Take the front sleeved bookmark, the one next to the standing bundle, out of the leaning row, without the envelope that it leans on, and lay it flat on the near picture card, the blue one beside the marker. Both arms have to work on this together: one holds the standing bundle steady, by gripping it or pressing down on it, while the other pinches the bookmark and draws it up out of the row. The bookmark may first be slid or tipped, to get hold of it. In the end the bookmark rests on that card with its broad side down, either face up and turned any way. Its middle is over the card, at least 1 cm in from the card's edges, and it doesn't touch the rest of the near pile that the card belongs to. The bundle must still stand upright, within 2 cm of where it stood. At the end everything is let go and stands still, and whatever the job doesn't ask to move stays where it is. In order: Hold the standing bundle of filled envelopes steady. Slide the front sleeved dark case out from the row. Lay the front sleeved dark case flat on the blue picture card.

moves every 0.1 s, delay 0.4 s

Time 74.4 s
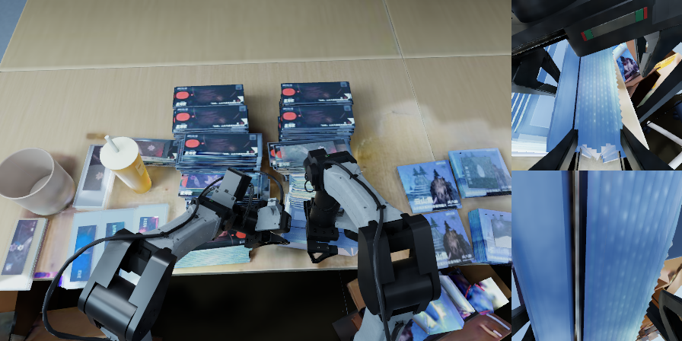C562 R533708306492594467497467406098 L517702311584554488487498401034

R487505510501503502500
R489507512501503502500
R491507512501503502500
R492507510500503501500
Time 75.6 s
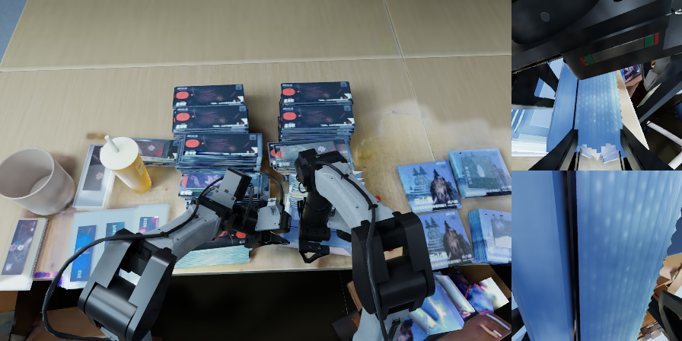C562 R529709308491594467494467406098 L517702311584554488487498401034

hold
hold
hold
R504500499
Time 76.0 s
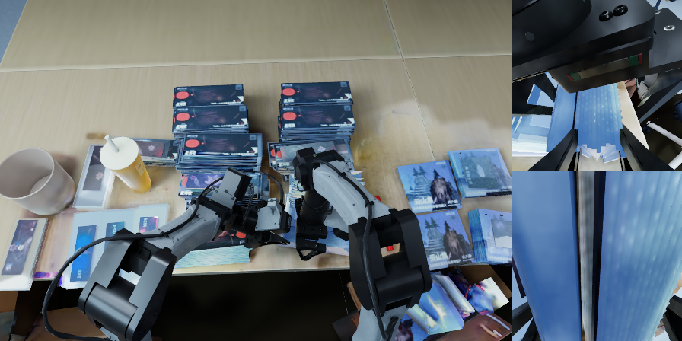C562 R528709309490594468493467406098 L517702311584554488487498401034

R508500499
R512500498
R516500497
R520500496
R521500495
R521499496
R518499498502498499500
R517498499502498498500
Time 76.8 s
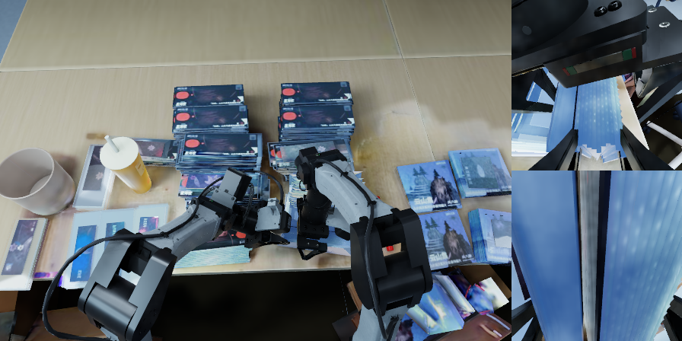C562 R529709309488594467493466406098 L517702311584554488487498401034

R518498499503498498500
R519498498503498498500
R520498498503498498500
R518498499503498498500
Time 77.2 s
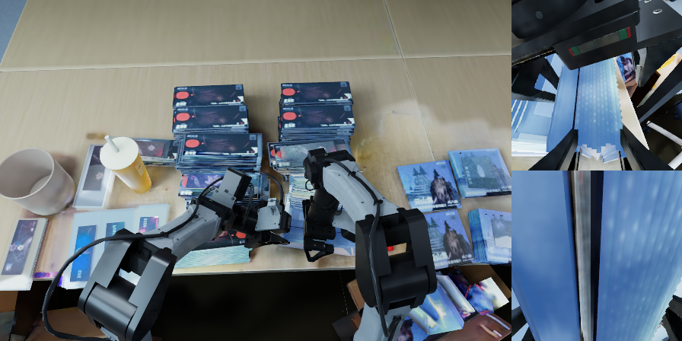C562 R532709308487593465493464407098 L517702311584554488487498401034

R514498500503498497500
R512498499503498497500
R511498499503498497500
R511498499503498497500
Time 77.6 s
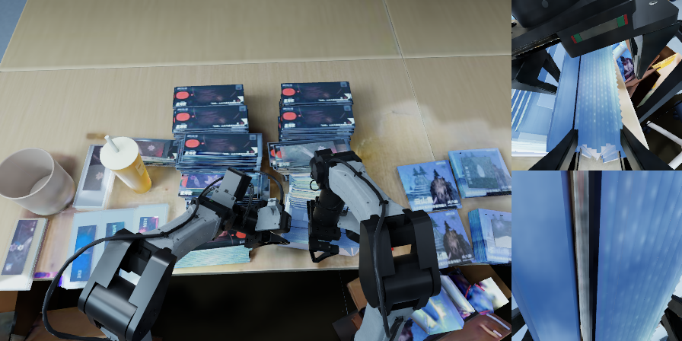C562 R535709307486593465493464407098 L517702311584554488487498401034

R511498500503498497500
R509498500502498498500
R505499500
hold
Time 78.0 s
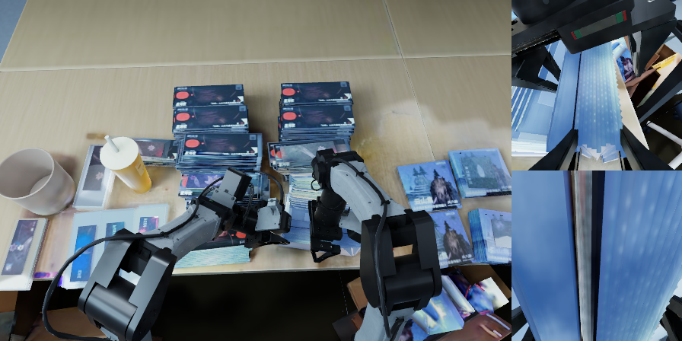C562 R536709307487593466493465407098 L517702311584554488487498401034

hold
hold
hold
hold
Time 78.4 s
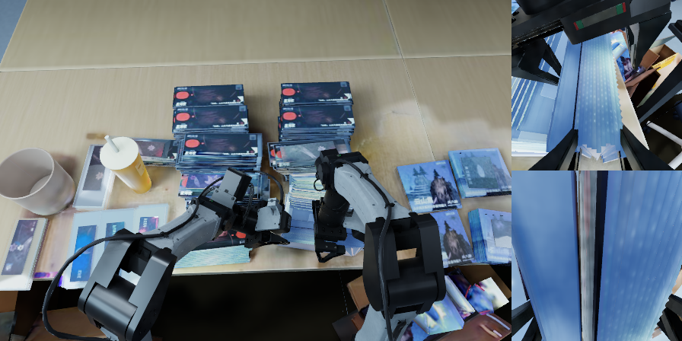C562 R538709307490594467494467406098 L517702311584554488487498401034

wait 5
R499491503503502500500
R499483506506504500500
R511478507510506502500
R524476506512508504500
R536485501509509508500
R540494497505506510500
R534501497502502511500
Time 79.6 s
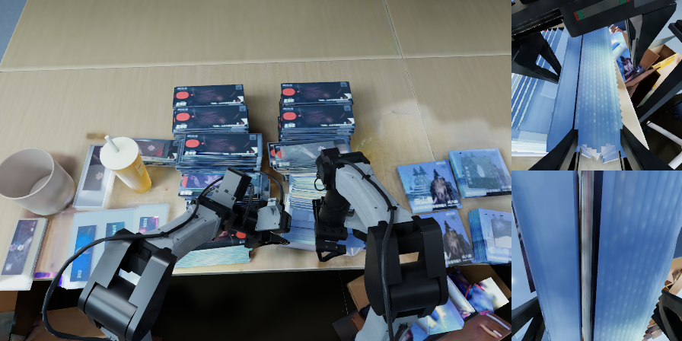C562 R539705308489596473494472404098 L517702311584554488487498401034

R532503497501500512500
R529501497502498512500
R526502496501498512500
R517502496500497510500
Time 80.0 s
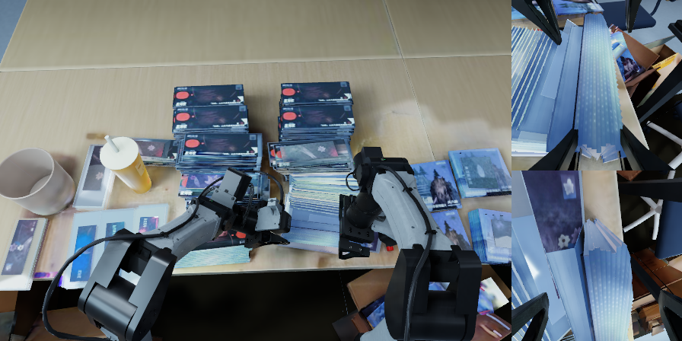C562 R553701308480596482482479404098 L517702311584554488487498401034

R512504498498497509492
R510504501497497509492
R510503504497498508495
R509502505498498507500
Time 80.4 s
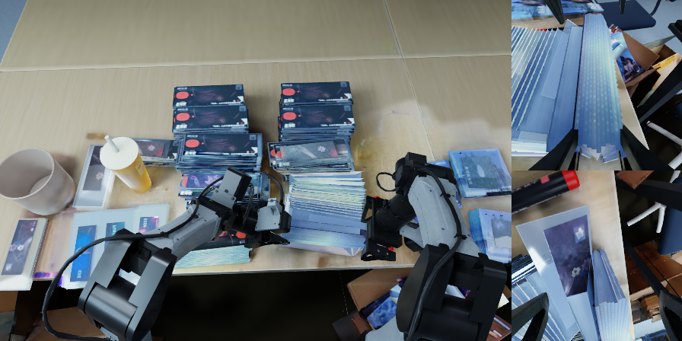C562 R564701306471595487481481404098 L517702311584554488487498401034

R506501504498498506500
R505501503498499506500
R505501503498500505500
R506502503497500505500
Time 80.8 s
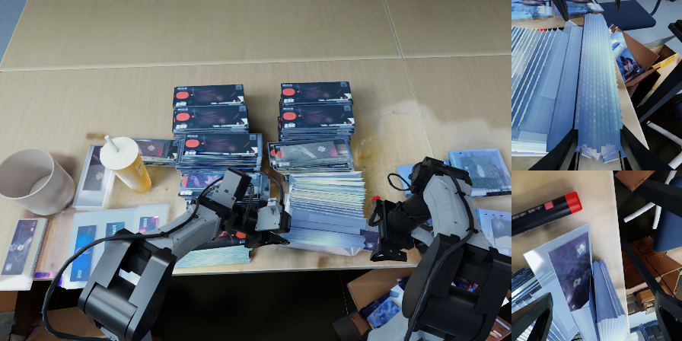C562 R569702307466593485483479404091 L517702311584554488487498401034

R505501503497500505500
R502501503498499504500
R499501502498499504500
R497501501498499503500
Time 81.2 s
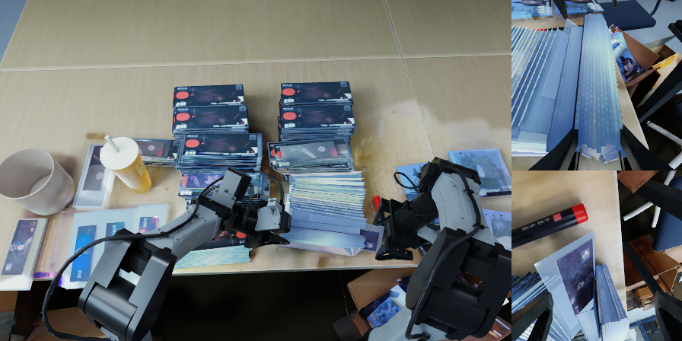C562 R571702307463592485484478404090 L517702311584554488487498401034

R497501502498500503500
R498501502498500503500
R498501502498500503500
R498501502
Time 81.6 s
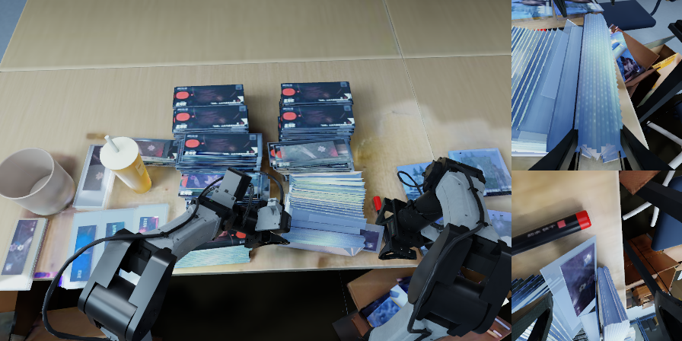C562 R572702307462591484485477404090 L517702311584554488487498401034

hold
hold
hold
hold
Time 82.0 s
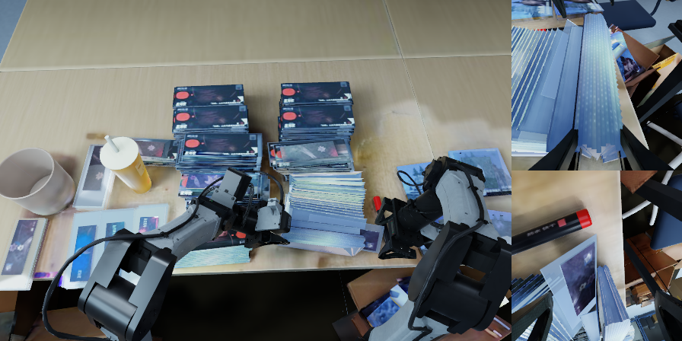C562 R572703308461590483485476404090 L517702311584554488487498401034

hold
hold
R501505507495501500486
R501510514490501501486
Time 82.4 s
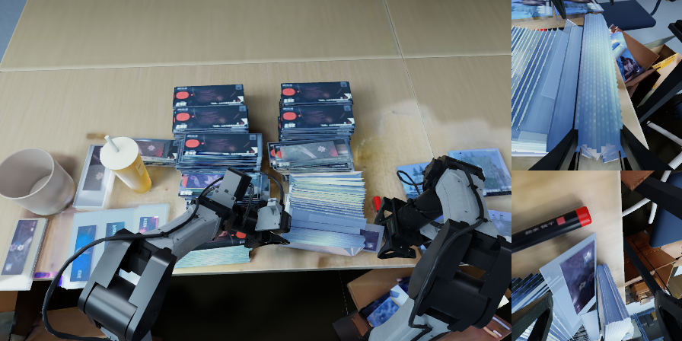C562 R572703308460590483486475404090 L517702311584554488487498401034

R501516517486502502479
R498516512484502501486
R497510504487502501493
R496506495488502500494
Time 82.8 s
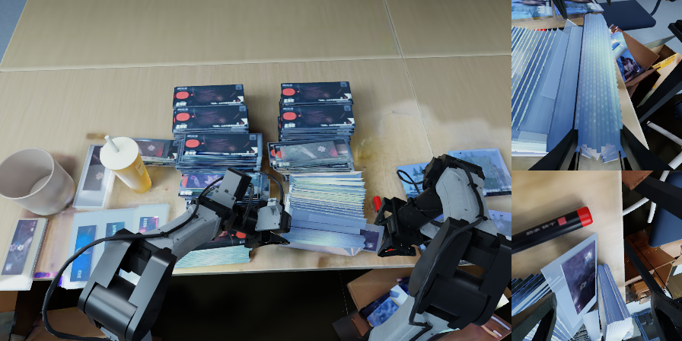C562 R573705311458588479486471405074 L517702311584554488487498401034

R496505490490502499494
R496506488490502499500
R496505491492501499500
R497506490492501499500
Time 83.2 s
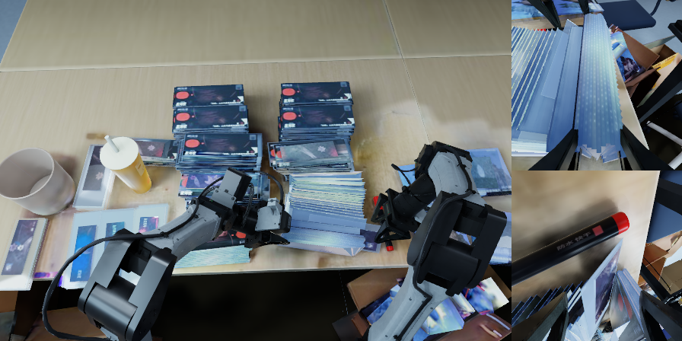C562 R572709315455585471486461409060 L517702311584554488487498401034

R497506489492500499500
R496507488492500499500
R496508487491500499500
R496506487492500499478
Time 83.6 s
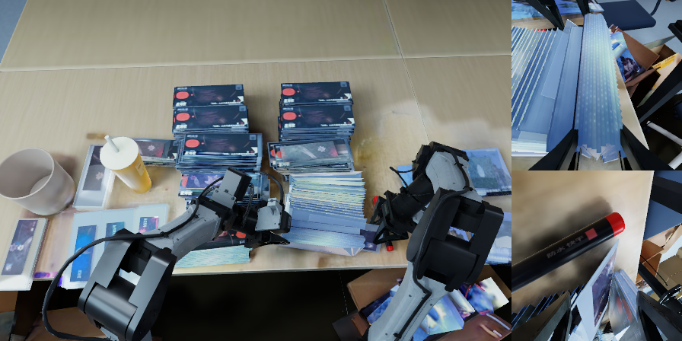C562 R572710314454583468486457411058 L517702311584554488487498401034

R497505488493500499478
R497503489494501499488
R497503490494500499500
R497503490494500499500
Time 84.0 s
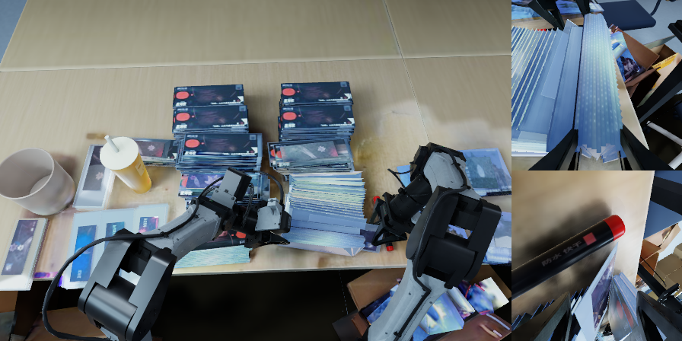C562 R571712313454582465486455412048 L517702311584554488487498401034

R497503490494500499500
R498502491495500499482
R499501494496501499482
R500500497498500499490
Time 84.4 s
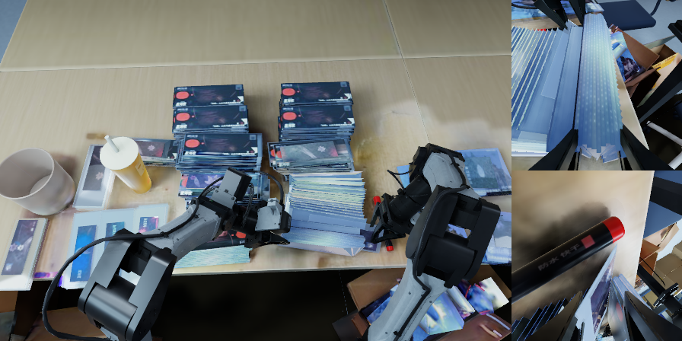C562 R571712312454581464486454413036 L517702311584554488487498401034

hold
hold
hold
R500500499500500500482
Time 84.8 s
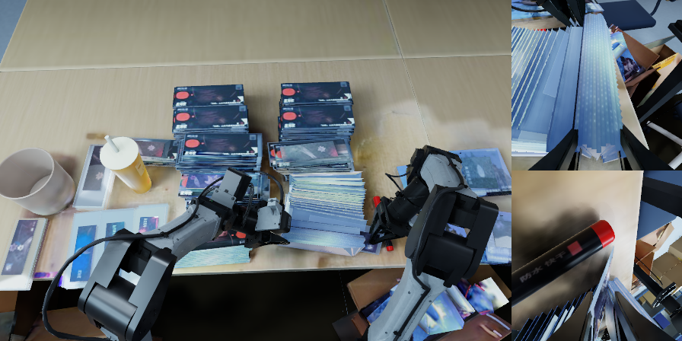C562 R571713311455580461485450415019 L517702311584554488487498401034

R500500500500500500482
R500500500500500500495
R502503505
R502503504
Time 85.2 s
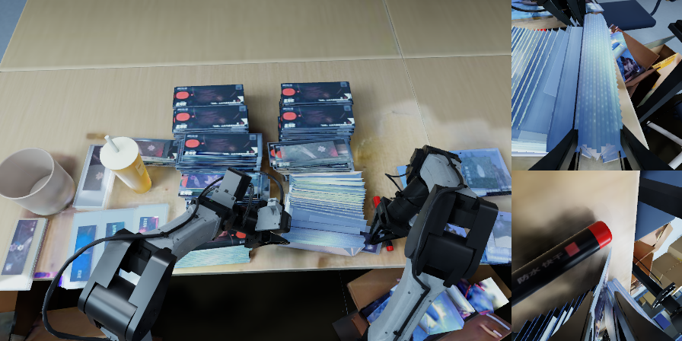C562 R570712310455579460485449415003 L517702311584554488487498401034

R501502504
R501502504
R501502504
R501502504
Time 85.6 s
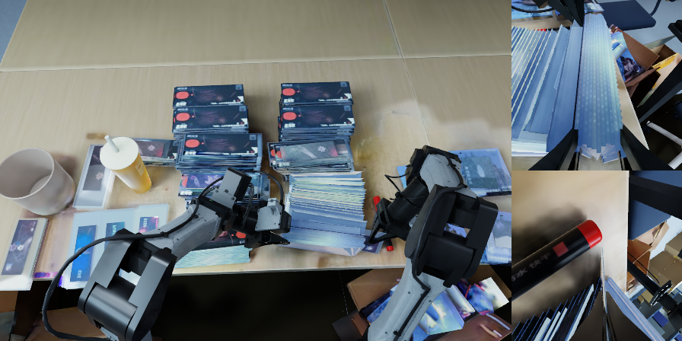C562 R570712309454579459485448416001 L517702311584554488487498401034

R501502504
R501502504
R501502503
R501502503
R501502503
R501502503
R501502503
R501502503
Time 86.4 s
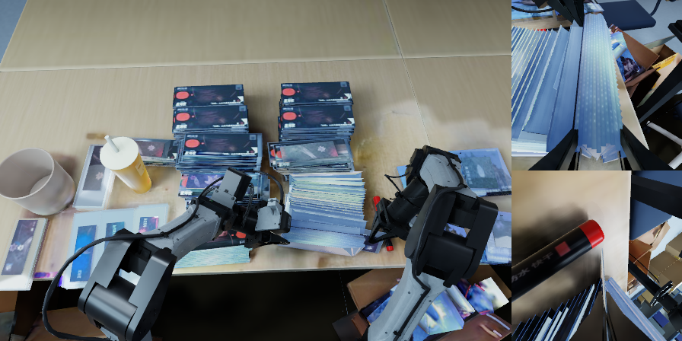C562 R570712309454579459485448416001 L517702311584554488487498401034

R501502503
R501502503
R501502503
R501501503
R501501503
R502495506503499500500
R503488510505499499500
R503481515507498499500
R504474518509498499500
R504465516512498499500
R504458517517499499500
R505450514523500498500
R504444510525501498500
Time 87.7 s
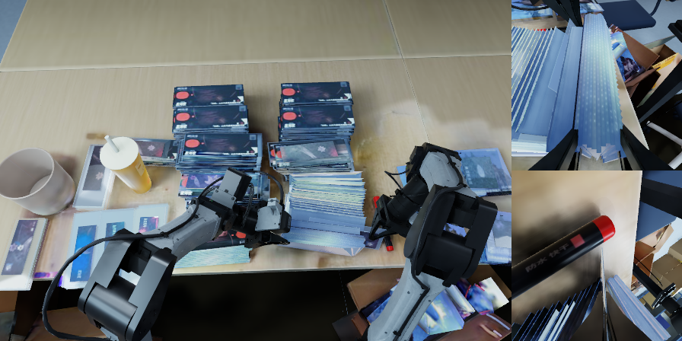C562 R571710313457582462487453413001 L517702311584554488487498401034

R505444499525502500500
R505449486521503501500
R515466478518506501500
R523479477518508500500
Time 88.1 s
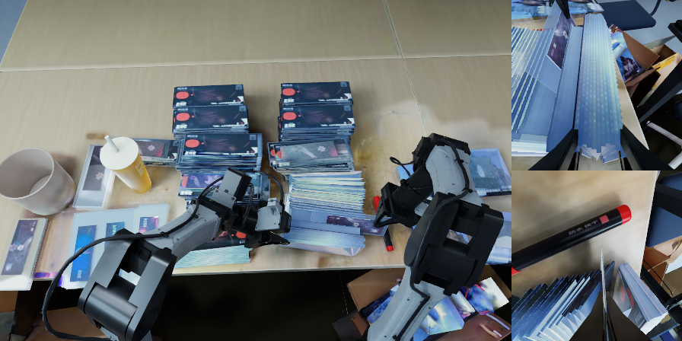C562 R574702320464591481486475404001 L517702311584554488487498401034

R530490477518511499500
R534494479518512498500
R535494482520512497500
R535494485521511496500
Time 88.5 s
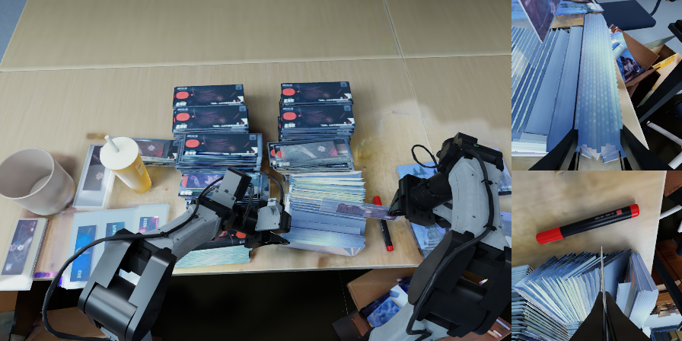C562 R580691318469595507480501402001 L517702311584554488487498401034

R535494486522511496500
R535494487523510495500
R536494488524510495500
R536493489524510495500
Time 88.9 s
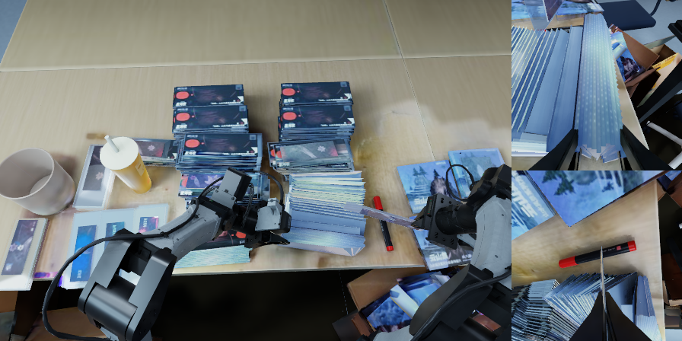C562 R595693311479592532463523410001 L517702311584554488487498401034

R536492491525510494500
R536491492525510493500
R534497493525509493500
R533502495524509493500
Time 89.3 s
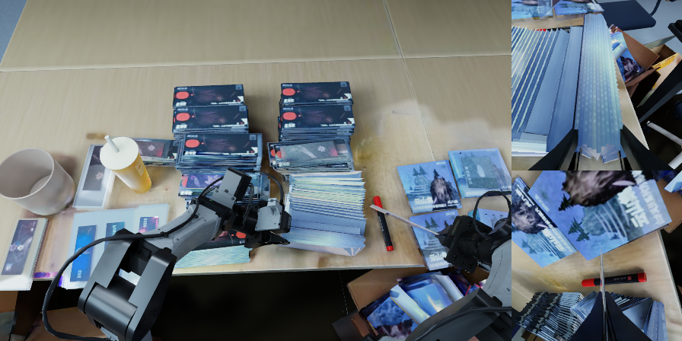C562 R607695306490586550453541421001 L517702311584554488487498401034

R524500499519505494500
R513506504513502497500 L501500500500500500514
R506510507509500499500
R500516504506500502500
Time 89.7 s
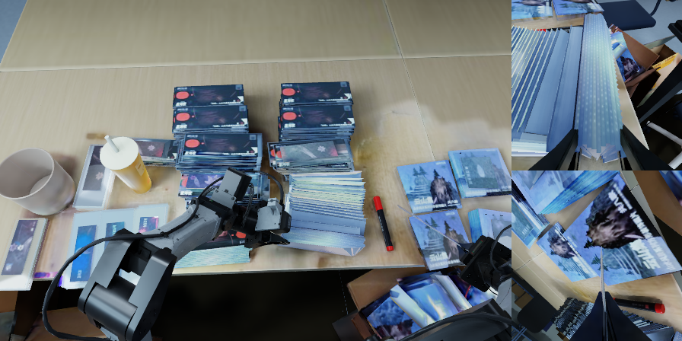C562 R619699301505574567448559439001 L517702311584554488487498401034

R497516502504500503500 L499502498498500501491
R497511502504500503500 L498503497498500501491
R497507502504499503500 L498503497498500501504
R496507501503499503500 L498503497498500502507
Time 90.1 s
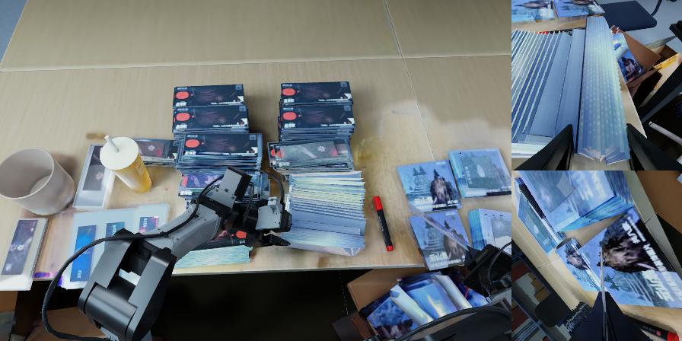C562 R623704302511568573450567446001 L518701312584553489487500401047

R494507500502499504500 L498503497
R493508500502499505500 L498503498
R493508500502499505500 L499502499
R493508500502499505500
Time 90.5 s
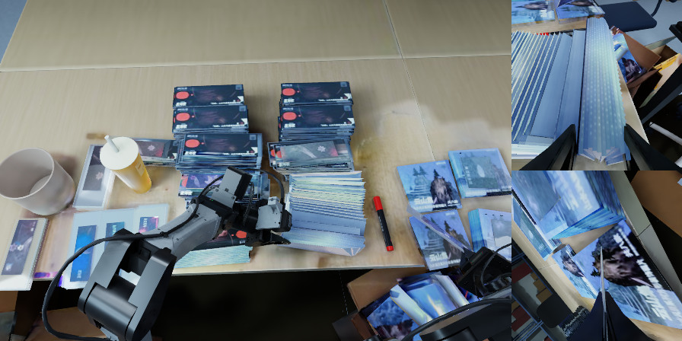C562 R624708303513566574450569447001 L518701312584553488487499401046

R492505500502499505500
R492502500502499505500
R492500500501499505500
R491500499501499506500
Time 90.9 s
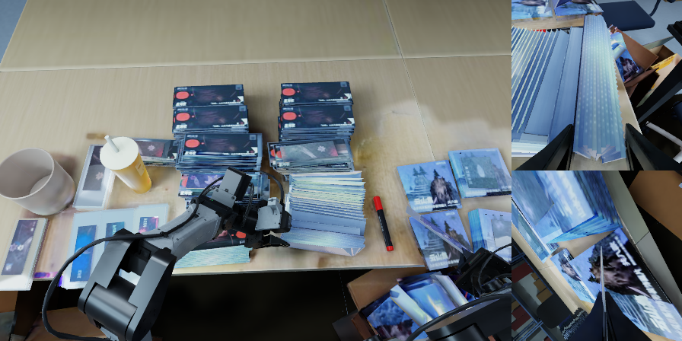C562 R624711303513566574450569447001 L517701311583554487487497401046

R490500499501499506500
R491501499501499506500
R491501498501499506500
R493501498500499505500
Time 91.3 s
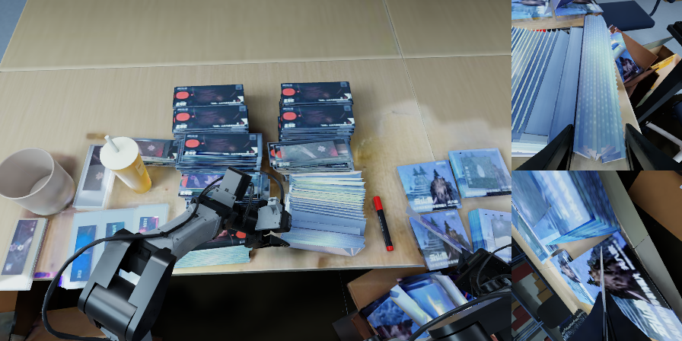C562 R625711303514565574451570448001 L518701311583554487487497401046

R495501498500499503500
R498500499
hold
hold
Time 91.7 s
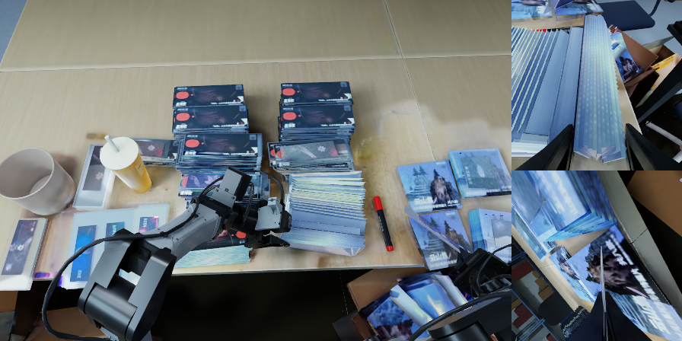C562 R623711303510565575449568448001 L517701311583554488487497401046

R502499500
R502499500
R502499500
R502499500
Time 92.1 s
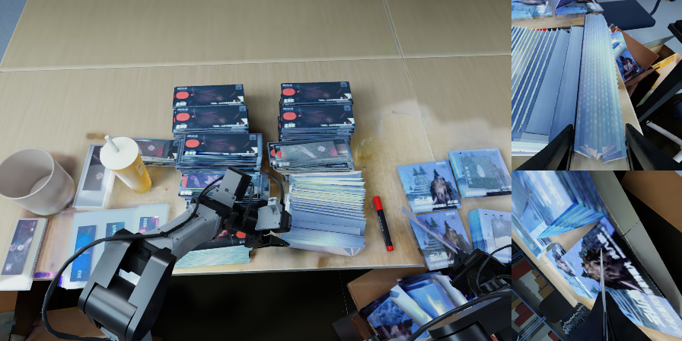C562 R622711303508565575447567448001 L517702311583554488487497401046

R502498500
R502498500
R502499500
R502501500 L500500500500500499513
R502503501 L500500500500500499513
R502503501500501499514 L500499500500500499511
R501503501500501500512 L499498500500500500505
R500504499500501500522 L496493500500500500505
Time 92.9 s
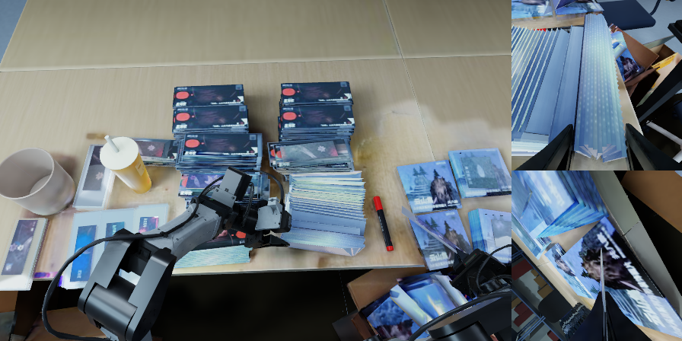C562 R622711303508565575448567447001 L517702311583554488487497401051

R498505497500501501514 L494488501
R495505494499501501520 L488478501
R492506492499500501513 L484469501
R488505488499500501509 L479462501
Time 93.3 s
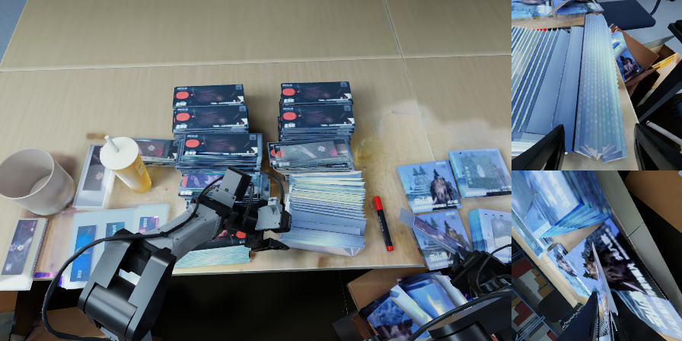C562 R622711303509565576449568448022 L517701311583554487487497401064

R486502485 L478461499
R484497481500500500505 L481467495497501499500
R482494480 L483472492496502499500
R484484482 L489483490495502499500
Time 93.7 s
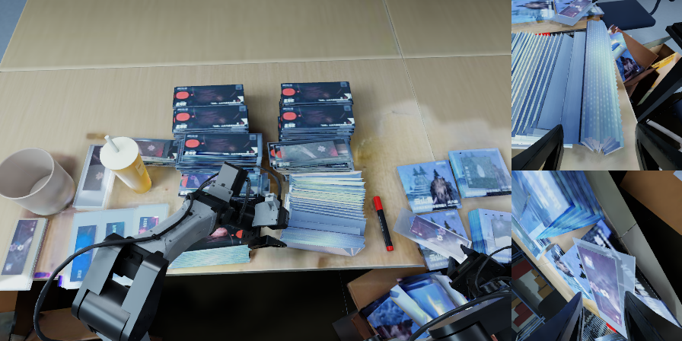C562 R620713301509566575448567447039 L513693313583555490488501401064

R485478486 L493490491496501499500
R487475489 L496494492496501498500
R490483494 L497494494497501498500
R493485495 L498494495498501498500
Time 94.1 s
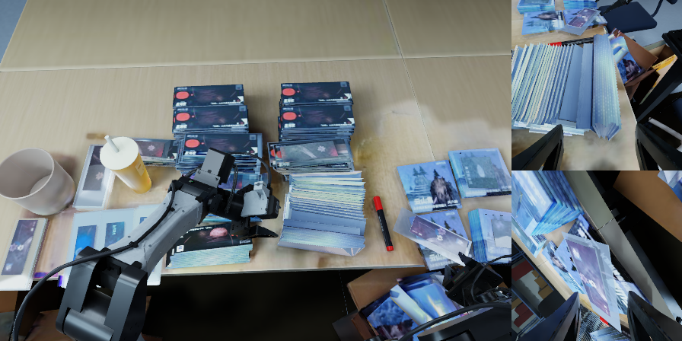C562 R617710296511565575448568448043 L509686314583555490488501401064

R495486496 L498494496
R496484496 L499494497
R498483497 L499495498
R497485497 L500497499
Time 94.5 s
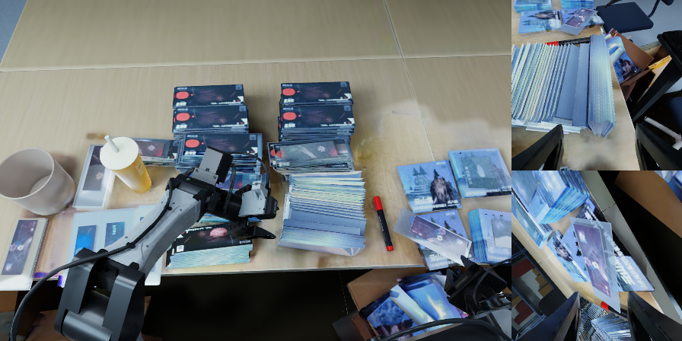C562 R614704293509565575448568448043 L509685313583555488487498401064

R497487497
R498487497
R499486498
R499487498
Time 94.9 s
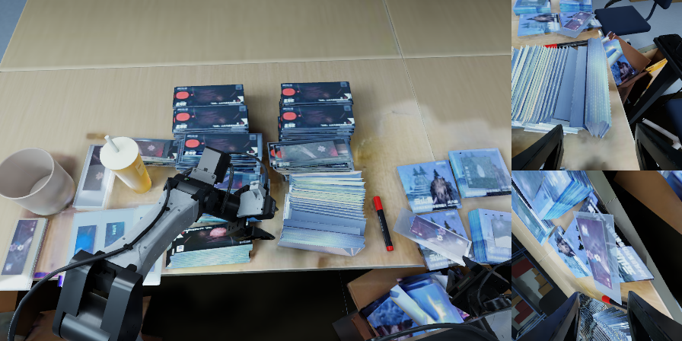C562 R614700292509565575448567447043 L508684312583554487486498401064

R499490499
R499493500
R500495500
R501494500
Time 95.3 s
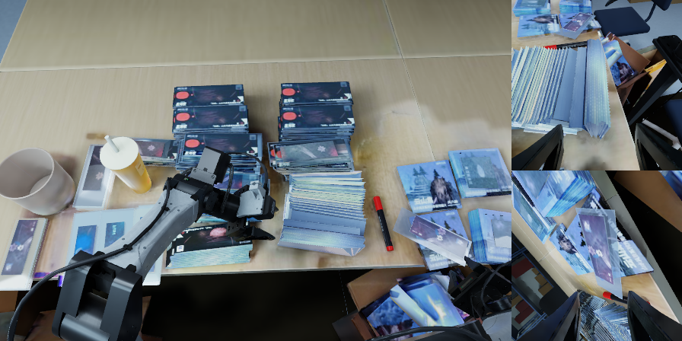C562 R614698292509566575448567447043 L509684312583554487486498401064

R501494500
R501495500
R501496501
hold
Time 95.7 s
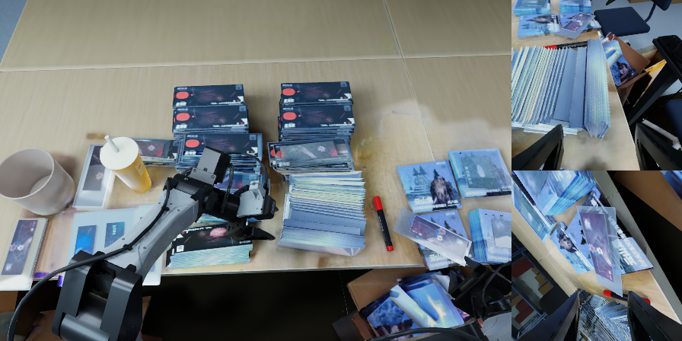C562 R613698291508566575447567447043 L509684312583554487486498401064

hold
hold
hold
hold
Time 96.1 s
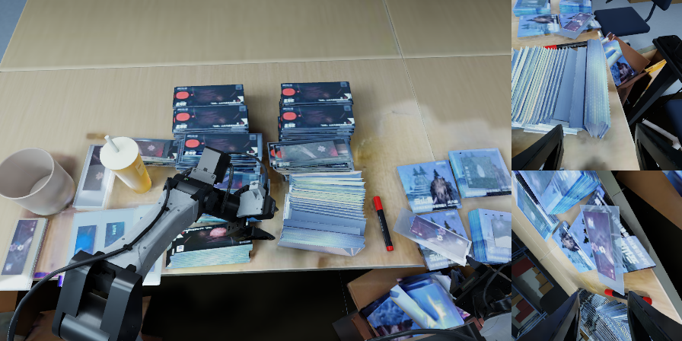C562 R613697291509565575448567447043 L509684312583554487486498401064

hold
hold
hold
hold
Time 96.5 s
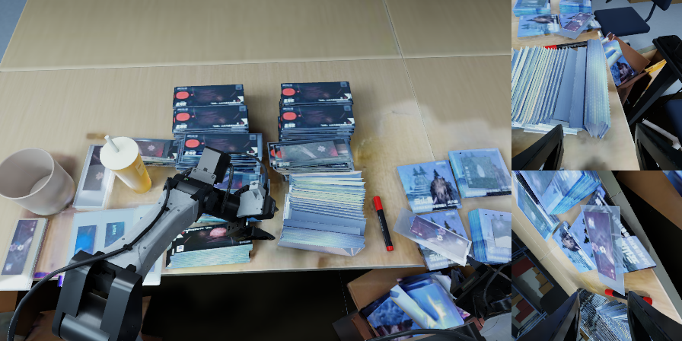C562 R613696292509565575448567448043 L509684312583554487486498401064

hold
hold
hold
hold
